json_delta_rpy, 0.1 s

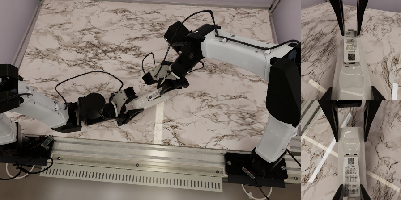R 219 -68 95, -30 49 -82, 88 48 -3, 22. L 174 12 55, 45 -82 -36, -87 -49 1, 51. Camera -104 -57 716, 41 4 -91, 8 -100 0

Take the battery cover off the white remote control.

{"right": {"position": {"x": -0.5, "y": -0.5, "z": 0.0}, "rotation": {"roll": 0.1, "pitch": -0.1, "yaw": 0.0}, "grip": 0.17}, "left": {"position": {"x": 0.5, "y": 0.0, "z": 0.1}, "grip": 0.11}}
